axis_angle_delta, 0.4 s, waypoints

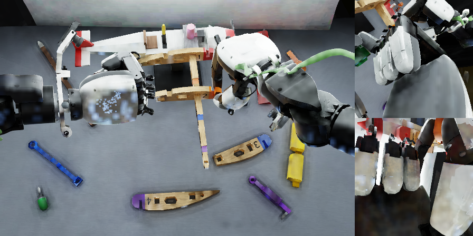R 532 -23 106, -6 71 -70, -99 -11 -3, 10, tips 39 89 67, 40 55 72, 25 72 4, 40 72 -9, 54 69 -26. L 554 145 139, 50 -15 -85, -20 -98 6, 14, tips 31 -88 66, 31 -49 67, 17 -69 6, 31 -69 -8, 46 -70 -20. Camera 169 52 745, 44 0 -90, 0 -100 0

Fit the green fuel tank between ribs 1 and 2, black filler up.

right position: 0.0 0.0 0.0; gripper: 0.0; thumb: 0.0 0.0 0.0; index: 0.0 0.0 0.0
left position: 1.3 -7.3 4.4; rotation: 0.61 -0.66 0.43 2.2; gripper: 0.0
